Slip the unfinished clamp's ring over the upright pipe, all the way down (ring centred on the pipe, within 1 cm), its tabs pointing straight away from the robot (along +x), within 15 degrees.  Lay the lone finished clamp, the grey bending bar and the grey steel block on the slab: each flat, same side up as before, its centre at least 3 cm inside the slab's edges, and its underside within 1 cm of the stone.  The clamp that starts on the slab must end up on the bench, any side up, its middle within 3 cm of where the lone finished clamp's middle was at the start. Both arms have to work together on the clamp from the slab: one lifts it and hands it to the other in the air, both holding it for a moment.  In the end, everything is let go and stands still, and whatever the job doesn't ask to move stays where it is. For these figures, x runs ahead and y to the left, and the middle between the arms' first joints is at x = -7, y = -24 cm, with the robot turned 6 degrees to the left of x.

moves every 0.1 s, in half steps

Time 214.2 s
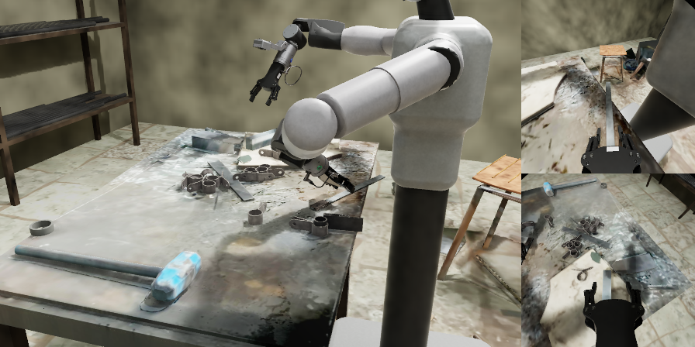C521 R498597667454575453429500570070e602549667 L556634567555564553569500428042e521556458

L509524505
L505514503e505518503
L504510500e504516500
L502504501501500498460
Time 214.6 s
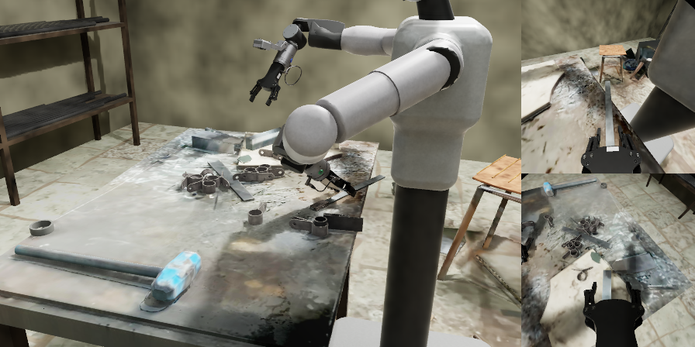C521 R498597667454575453429500570070e602549667 L557636568556564553569500428036e521559459

L498504499500500500460
L498504499500500500471
L498502499500500500481
L498502499498500499481
L498502499498500499481
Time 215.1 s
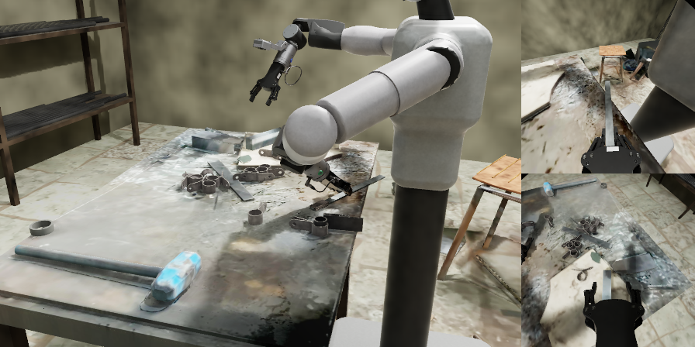C521 R498597667454575453429500570070e602549667 L557636568556563553569500428020e521559459

L498488499
L500476500
L499448502
L498426503
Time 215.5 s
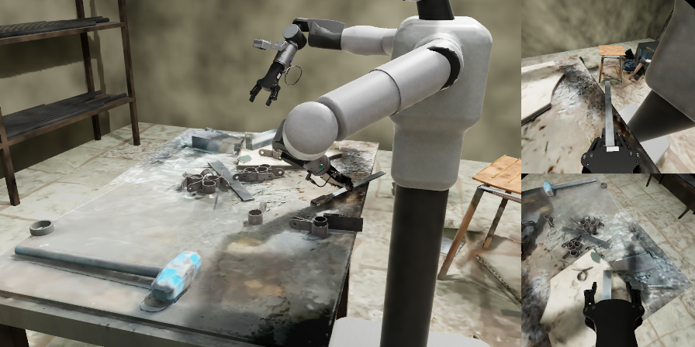C521 R498597667454575453429500570070e602549667 L557631567556564552569498428020e522557457

L497434505
L498452503e506492485
L499474502e506500490
L501488503
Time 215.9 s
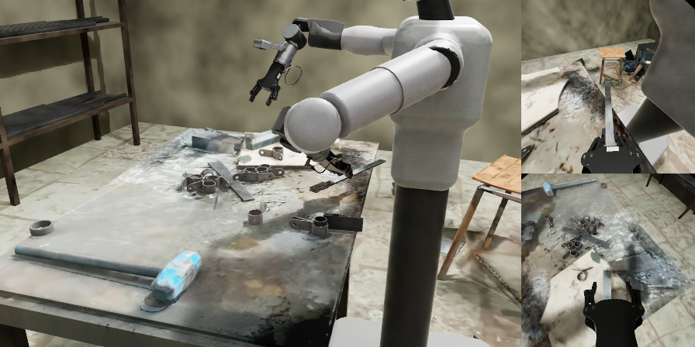C521 R498597667454575453429500570070e602549667 L557624568556564553569500428020e522555455

L502494501
L502494501
L502494501
L502496501
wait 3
L496498519502496501490
